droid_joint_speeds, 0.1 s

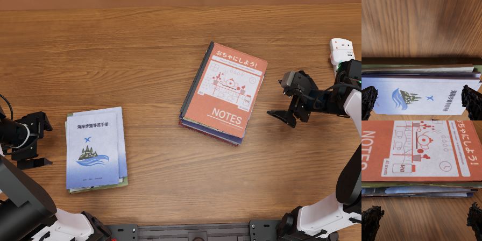R joints -20 102 63 -43 -50 -83, 357 -247 112, 38 67 -64, 90 -42 9, 89. L joints 36 99 71 -69 12 -58, 241 386 101, 2 -24 -97, 99 10 0, 89. Camera 32 35 897, 32 -1 -95, -3 -100 0

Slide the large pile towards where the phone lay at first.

[0.09, 0.41, -0.15, 0.57, 0.04, 0.13, 0.00, 0.00, 0.00, 0.00, 0.00, 0.00, 0.00, 0.00]
